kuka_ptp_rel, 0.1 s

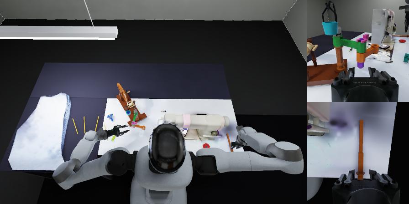R joints -67 -20 -21 105 94 -41 0, 196 -583 69, -5 -10 -99, 7 -99 10, 37. L joints 102 -27 -30 -90 -45 -24 54, 342 258 102, 40 -87 -30, -91 -42 -1, 37. Camera -170 42 1427, 50 1 -87, 1 -100 0

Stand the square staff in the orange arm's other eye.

R: PTP_REL {A1 -0.38, A2 1.60, A3 0.57, A4 -0.95, A5 -0.49, A6 -0.45, A7 0.53}
R: GRIP(38.0)
L: GRIP(37.5)
